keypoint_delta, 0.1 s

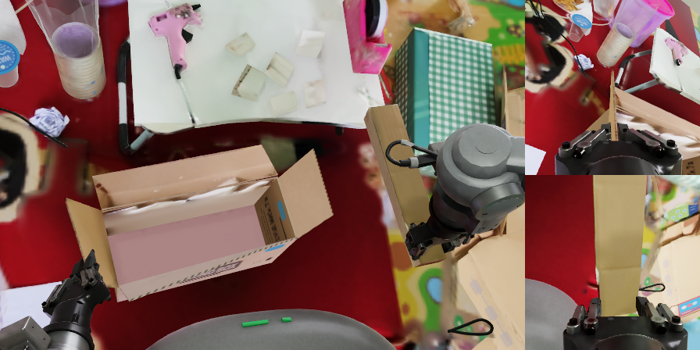R 452 767 176, 29 95 -14, 94 -25 23, 45. L -91 829 163, 3 66 75, 80 -47 38, 8. Camera 1079, 20 91 35, 98 -22 0

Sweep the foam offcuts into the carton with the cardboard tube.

R498485530523495510490501511 L500501500506497501519492508
